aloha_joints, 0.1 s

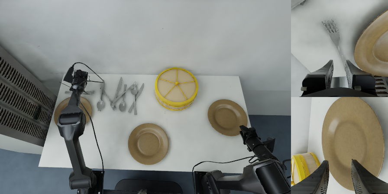R joints -72 96 -34 76 55 -58, 247 -488 102, 81 10 -57, -54 -23 -81, 28. L joints 8 134 -113 22 63 -78, 506 426 68, 16 37 -91, -96 27 -6, 24. Camera 12 -1 990, 43 2 -90, 1 -100 -2
[0.131, 2.339, -1.979, 0.389, 1.102, -1.356, 0.25, -1.255, 1.677, -0.595, 1.331, 0.956, -1.012, 0.28]

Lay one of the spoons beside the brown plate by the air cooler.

[0.107, 2.290, -1.910, 0.322, 1.052, -1.134, 0.25, -1.255, 1.677, -0.595, 1.331, 0.956, -1.012, 0.28]
